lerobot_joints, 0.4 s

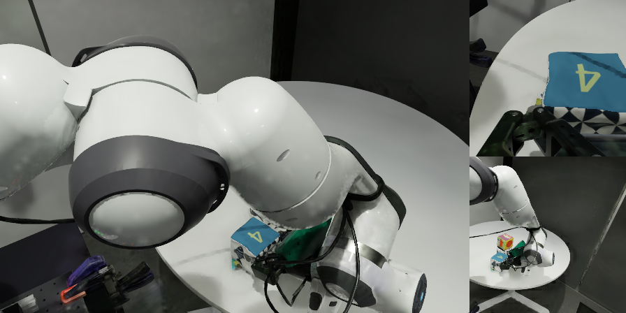R joints -28 56 5 -93 40 98 27, 510 -26 59, -24 86 -44, 96 28 2, 70. Camera 192 -423 747, 41 64 -65, 84 -54 0
{"j1.pos": -28.3, "j2.pos": 56.0, "j3.pos": 5.4, "j4.pos": -93.0, "j5.pos": 40.2, "j6.pos": 98.2, "j7.pos": 26.5, "grip.pos": 80}

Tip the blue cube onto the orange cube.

{"j1.pos": -23.9, "j2.pos": 34.0, "j3.pos": 5.3, "j4.pos": -106.0, "j5.pos": 35.3, "j6.pos": 101.8, "j7.pos": 23.4, "grip.pos": 34}
